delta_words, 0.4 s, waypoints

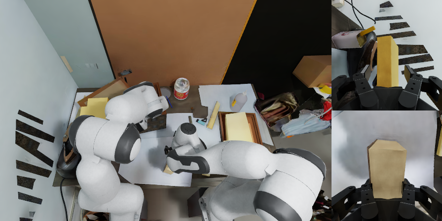R 62 1049 314, -14 99 -10, 94 10 -32, 44. L -282 917 438, -90 23 -37, -24 -97 -1, 62. Camera 1165, 1 86 51, 100 -1 0

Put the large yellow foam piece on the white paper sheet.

R right 51 up 83 away 29 tipaway 3 cw 26 tipright 9 close 40 L right 0
